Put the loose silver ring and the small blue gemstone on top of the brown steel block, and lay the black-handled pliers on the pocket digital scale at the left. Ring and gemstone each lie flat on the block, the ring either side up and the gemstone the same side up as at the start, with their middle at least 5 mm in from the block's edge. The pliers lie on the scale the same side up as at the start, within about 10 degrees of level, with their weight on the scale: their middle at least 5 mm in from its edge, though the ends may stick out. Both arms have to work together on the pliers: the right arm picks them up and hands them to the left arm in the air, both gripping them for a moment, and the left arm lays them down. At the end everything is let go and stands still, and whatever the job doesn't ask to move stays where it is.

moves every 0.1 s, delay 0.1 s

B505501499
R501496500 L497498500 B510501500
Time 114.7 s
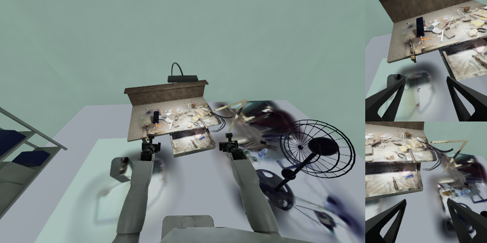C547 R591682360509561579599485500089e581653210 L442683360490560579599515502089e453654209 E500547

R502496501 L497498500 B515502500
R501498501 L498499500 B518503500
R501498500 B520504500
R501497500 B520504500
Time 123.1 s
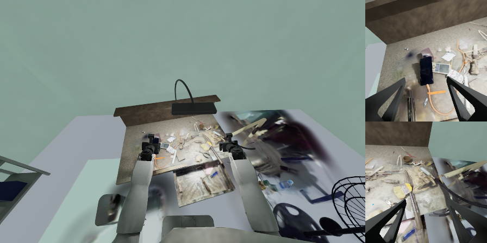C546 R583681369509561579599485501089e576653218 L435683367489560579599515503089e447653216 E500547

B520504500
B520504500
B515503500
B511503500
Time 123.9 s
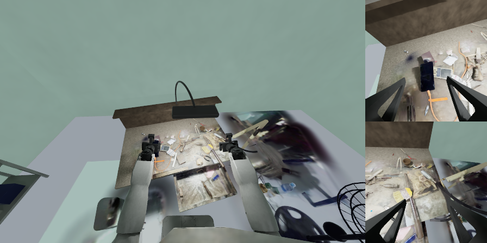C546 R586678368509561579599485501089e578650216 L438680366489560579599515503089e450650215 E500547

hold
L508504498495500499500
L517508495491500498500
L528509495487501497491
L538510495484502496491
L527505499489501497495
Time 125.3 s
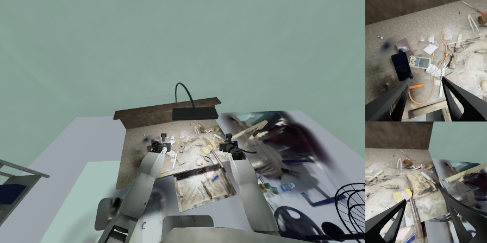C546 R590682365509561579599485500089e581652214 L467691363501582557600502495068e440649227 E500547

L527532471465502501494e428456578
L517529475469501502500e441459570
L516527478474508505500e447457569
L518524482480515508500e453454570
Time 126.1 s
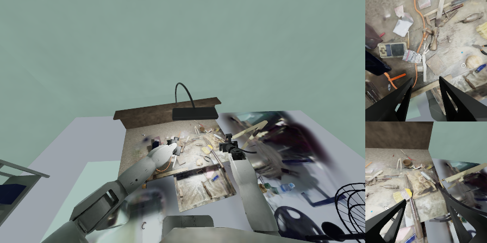C546 R590682365509560579599485500089e581652214 L488702353507596527597500474056e418633255 E500547

L531521492492533509495e495444578
L533522493493535509500e504443580
L535522493493537510495e514443580
L537522494493538510500e525446578
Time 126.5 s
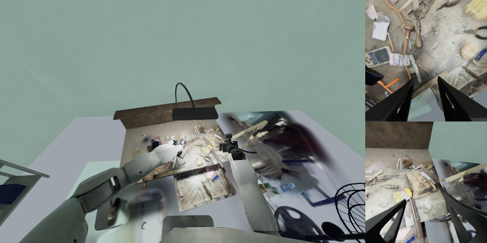C546 R590682365509560579599485500089e581652214 L497706350509598519589501454050e417623268 E500547

L540522495494540510495e535450575
L545521496494541510500e544455570
L544519497495541510495e551461563
L544517499495539510500e556467555
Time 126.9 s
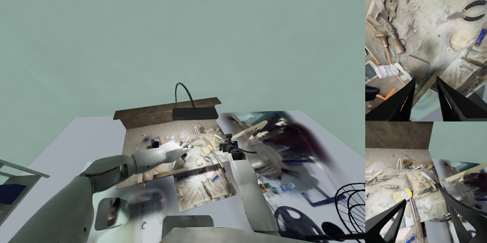C546 R590682365509560579599485500089e581652214 L508713346509599511572501430044e423615282 E500547

L544514501496537509495e559475545
L544510504497532507500e558484534
L533504505499520504500e539495517
L528504503500515502500e531500510
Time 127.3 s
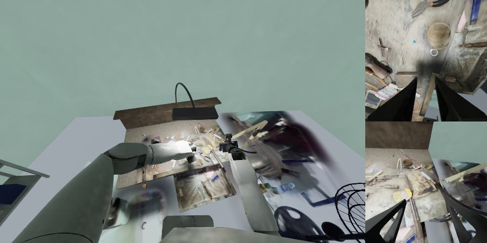C546 R590682365509560579599485500089e581652214 L520719344502600503539502408038e439607295 E500547

L520507499498513502500
L514511497498512503500
L513504502500507501500e513509498
L513503503501503499500e507515493
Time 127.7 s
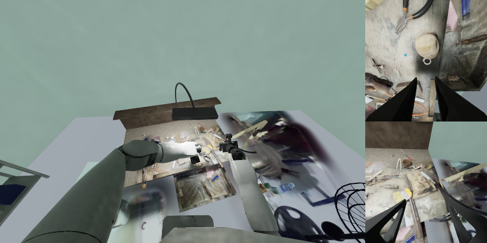C546 R590682365509560579599485500089e581652214 L527721343500600500522500402038e449607297 E500547

L505510499
L498518492498501501500
L500516492
L504510498500502500500e505518489
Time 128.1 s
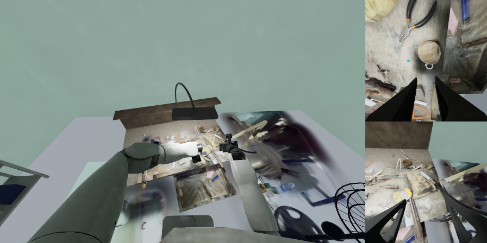C546 R590682365509560579599485500089e581652214 L528724344500600501521501402038e452610295 E500547

L507507499e505520487
L504512495499501500500
L498514491
L500507496e501511494
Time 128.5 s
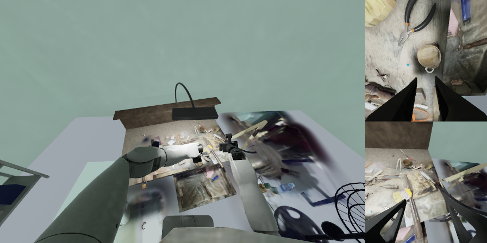C546 R590682365509560579599485500089e581652214 L530726345500600501519501402038e453614292 E500547

L503502499e500509495
L501503499
L498504497
L499503498
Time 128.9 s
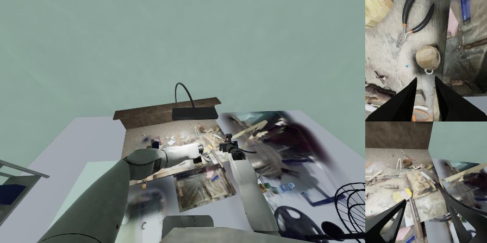C546 R590682365509560579599485500089e581652214 L531726344500600501518501402038e454616291 E500547

hold
hold
L500502499
L500502499
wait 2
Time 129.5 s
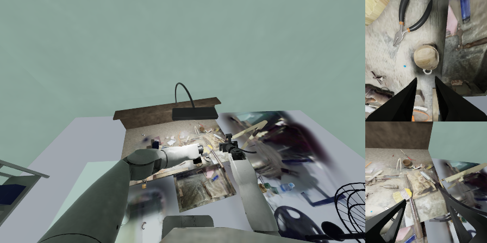C546 R590682365509560579599485500089e581652214 L531727344500600500518500402038e454616290 E500547

hold
L498508499
L497514497
L496515496
L500513496e505516487
L502511498e507516487
